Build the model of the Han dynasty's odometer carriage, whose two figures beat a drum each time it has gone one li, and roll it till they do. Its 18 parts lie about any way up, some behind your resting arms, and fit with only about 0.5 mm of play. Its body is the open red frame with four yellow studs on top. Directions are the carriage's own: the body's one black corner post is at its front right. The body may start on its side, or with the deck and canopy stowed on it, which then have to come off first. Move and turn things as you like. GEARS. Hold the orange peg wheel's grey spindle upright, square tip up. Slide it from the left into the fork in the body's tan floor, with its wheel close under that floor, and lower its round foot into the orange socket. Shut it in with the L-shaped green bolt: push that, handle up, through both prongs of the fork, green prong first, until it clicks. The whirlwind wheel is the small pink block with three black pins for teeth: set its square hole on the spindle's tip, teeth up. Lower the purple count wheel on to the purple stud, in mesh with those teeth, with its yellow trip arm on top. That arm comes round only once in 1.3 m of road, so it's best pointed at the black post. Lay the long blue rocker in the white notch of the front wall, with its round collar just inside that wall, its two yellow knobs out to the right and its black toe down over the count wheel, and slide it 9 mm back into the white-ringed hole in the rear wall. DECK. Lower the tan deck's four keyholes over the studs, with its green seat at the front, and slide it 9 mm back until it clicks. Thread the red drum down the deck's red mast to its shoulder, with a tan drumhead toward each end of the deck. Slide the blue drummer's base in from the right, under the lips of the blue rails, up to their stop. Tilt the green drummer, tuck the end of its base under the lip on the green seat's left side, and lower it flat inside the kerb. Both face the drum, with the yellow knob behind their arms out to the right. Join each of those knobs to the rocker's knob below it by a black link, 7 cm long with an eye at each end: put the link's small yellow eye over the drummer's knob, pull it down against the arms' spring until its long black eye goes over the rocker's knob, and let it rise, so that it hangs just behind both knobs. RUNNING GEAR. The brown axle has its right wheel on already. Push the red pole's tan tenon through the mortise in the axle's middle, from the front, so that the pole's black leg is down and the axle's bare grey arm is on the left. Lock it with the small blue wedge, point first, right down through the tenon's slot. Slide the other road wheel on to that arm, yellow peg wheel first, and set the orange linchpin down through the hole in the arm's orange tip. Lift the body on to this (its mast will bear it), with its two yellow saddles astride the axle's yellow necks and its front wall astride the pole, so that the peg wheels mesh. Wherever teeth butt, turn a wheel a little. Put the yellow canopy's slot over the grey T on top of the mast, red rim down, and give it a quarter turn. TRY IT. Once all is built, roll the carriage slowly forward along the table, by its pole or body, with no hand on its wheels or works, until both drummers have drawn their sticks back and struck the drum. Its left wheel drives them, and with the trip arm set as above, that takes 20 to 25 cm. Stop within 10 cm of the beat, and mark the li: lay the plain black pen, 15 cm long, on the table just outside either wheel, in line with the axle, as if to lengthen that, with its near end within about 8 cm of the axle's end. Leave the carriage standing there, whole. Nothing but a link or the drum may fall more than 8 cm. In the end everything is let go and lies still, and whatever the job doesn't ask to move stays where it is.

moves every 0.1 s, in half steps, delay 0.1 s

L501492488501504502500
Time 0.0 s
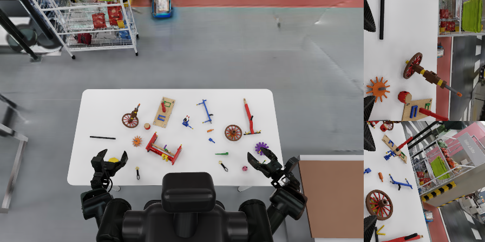C568 R580797338446525580580546540094e563779222 L408813340513546588599492490094e434773205

L503486476501508502500
L508484473502518507500e445466461
L512484479504528514500e419456462
L519494478504532516460
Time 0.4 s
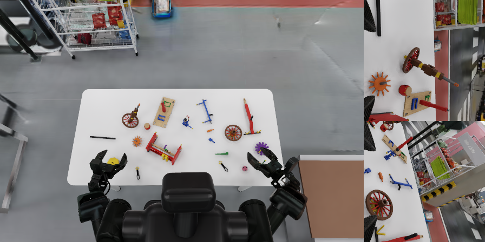C568 R580797338446525580580546540094e563779222 L409809337519544588598496481094e429769202

L526496481502534513460
L529494487504536516460e425462493
L527492491506536516460e421462500
L530498490504534516464
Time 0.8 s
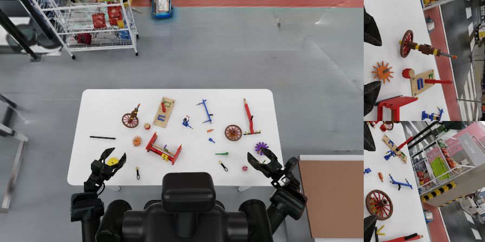C568 R580797338446525580580546540094e563779222 L415806334536544583590507457053e415763199

L531498492502534513474
L534496497504536514486
L531494501506536516495
L533494501506534514500
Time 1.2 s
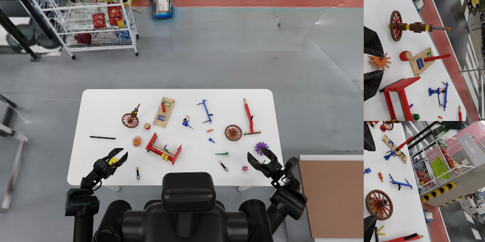C568 R580797338446525580580546540094e563779222 L422805333553546572573519434023e404759203

L533494501506534514500
L535496502504536514500
L534494504506536514500
L536494504506534516500
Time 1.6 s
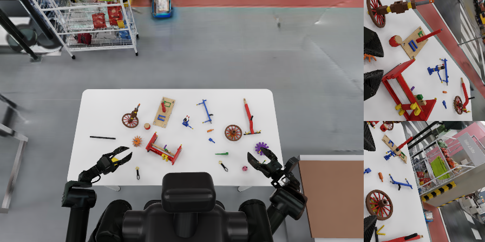C568 R580797338446525580580546540094e563779222 L429804333564549559552529419022e395757210

L537496502506534516500
L538494505506536514500
L536496506506536514500
L536496506506536514500
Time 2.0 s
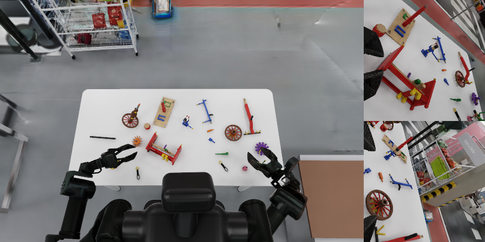C568 R580797338446525580580546540094e563779222 L436803333571554546530536412022e389756219

L536496506506536514500
L536496506506534514500
L538496507506534516500
L538498507506536516500
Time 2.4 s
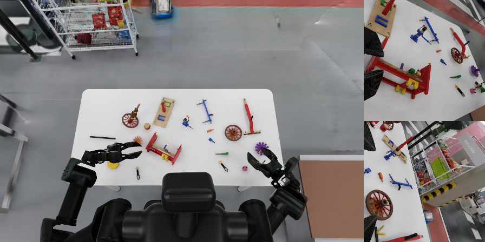C568 R580797338446525580580546540094e563779222 L443802334575560530504542409022e383754231

L538496507506536514500
L535496508506536514500
L537496509506536514500
L537496510506536514500
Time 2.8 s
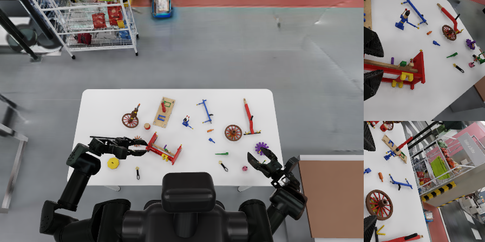C568 R580797338446525580580546540094e563779222 L451801335573566513476544414022e381753245

L537496509506534514500
L538496511506534514500
L538496511506536514500
L538496511506536514500
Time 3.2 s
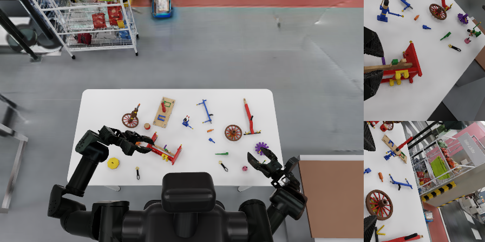C568 R580797338446525580580546540094e563779222 L458801336567574498450543425022e385756259

L538496511506534514500
L538496511506534514500
L538496511507536512500
L538498511507536512500e528476577
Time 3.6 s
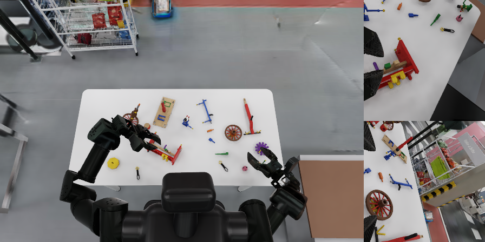C568 R580797338446525580580546540094e563779222 L465801338557581485429540442022e392757274

L536500512506534514500e524466576
L530500511508536517500
L535500508506536516500
L537500510506534514500
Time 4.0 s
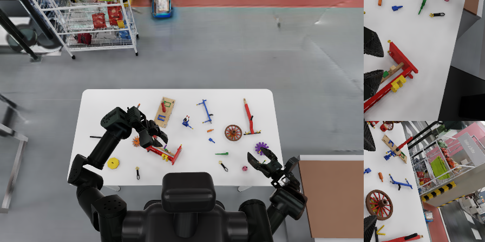C568 R580797338446525580580546540094e563779222 L473801339542588475412533467022e401753290

L535502510506534514500e543462567
L533502509506536514500e541454566
L528502512508536517500
L531504509506534516500
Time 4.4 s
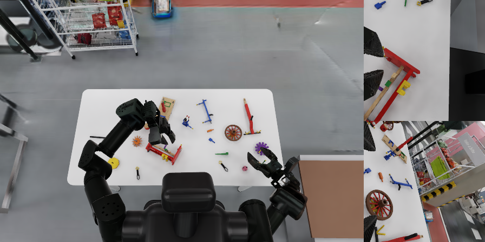C568 R580797338446525580580546540094e563779222 L479801341528592471404526488022e410748300

L531504509506534516500
L529506508506536516500e562448551
L526506510506536516500
L523510509508534517500
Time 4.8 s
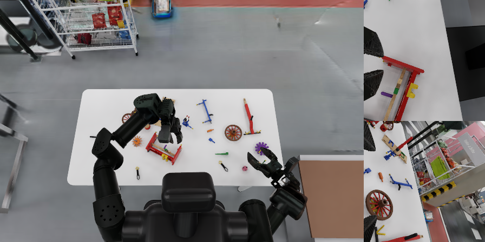C568 R580797338446525580580546540094e563779222 L486802342511595470402516514022e423741310

L521512508506532516500
L511508505503520511500e546462522
L507508506504518509500
L502510507505520510500
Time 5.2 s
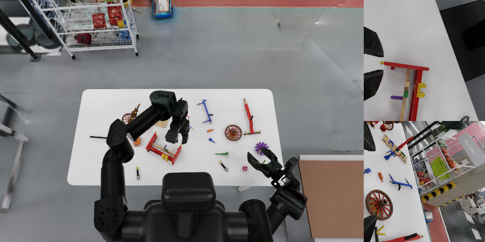C568 R580797338446525580580546540094e563779222 L490804343497596473406507533022e435734315

L510508501504518507500
L504510501503510505500e527476508
L502514501501504504500e518472509
L494512505502506507500
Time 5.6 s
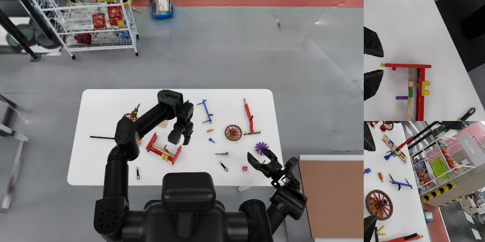C568 R580797338446525580580546540094e563779222 L492806343492596475410503542022e442731317

L498514501501506504500
L500508500
L501504498e501490502
Le497490503
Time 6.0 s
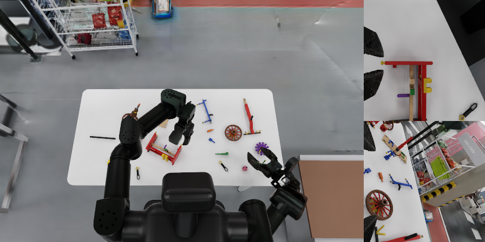C568 R580797338446525580580546540094e563779222 L492808343489596475411501545022e445730317

L497500503
hold
hold
hold
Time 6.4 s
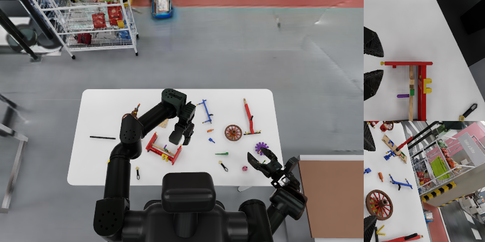C568 R580797338446525580580546540094e563779222 L492808343488596476411501545022e445729317

hold
L497516497
L494532492501500502500
L495542488
L497538489e500502500
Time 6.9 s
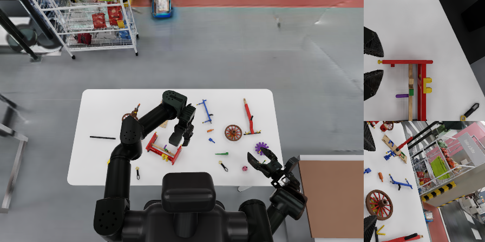C568 R580797338446525580580546540094e563779222 L491813342487596477411499546022e445730317

L496532491e500498500
L492516500
L499512498
L499516496
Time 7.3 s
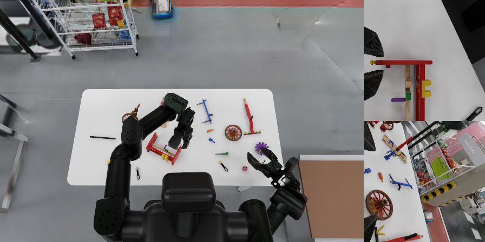C568 R580797338446525580580546540094e563779222 L490817341487596477411499545022e445731317

L499518496
L501514496
L501510496
L501510496
